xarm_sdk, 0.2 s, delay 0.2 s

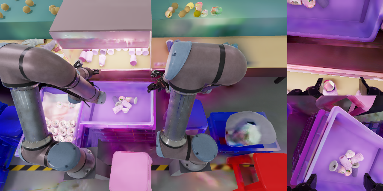R 452 -127 -18, 5 48 -88, -30 84 45, 87. L 615 287 42, 71 -13 -70, 8 99 -11, 68. Camera -150 -45 937, 51 -1 -86, -6 -100 -2
right.set_servo_cartesian([451.7, -126.9, -17.5, 153.0, 10.8, -165.8])
right.set_gripper_position(845)
left.set_servo_cartesian([615.4, 286.9, 42.3, -171.3, 45.3, -178.3])
left.set_gripper_position(657)

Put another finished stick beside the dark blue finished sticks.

right.set_servo_cartesian([492.0, -24.6, -114.3, 175.5, 7.4, -126.1])
right.set_gripper_position(847)
left.set_servo_cartesian([508.7, 385.5, 14.0, -151.0, 17.1, -177.3])
left.set_gripper_position(660)
